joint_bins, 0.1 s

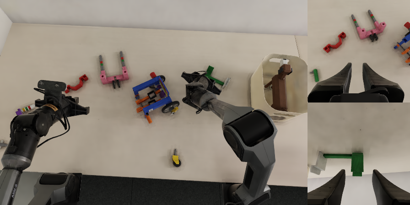R joints 30 117 -64 -72 36 -64, 437 -186 62, 64 -31 -71, 44 90 1, 42. L joints -1 57 -37 -10 37 14, 261 281 200, 62 -6 -78, -10 -99 0, 17. Camera -3 0 878, 37 2 -93, 6 -100 0

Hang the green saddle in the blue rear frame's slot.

126 131 127 125 126 129 113 128 128 128 128 128 128 46
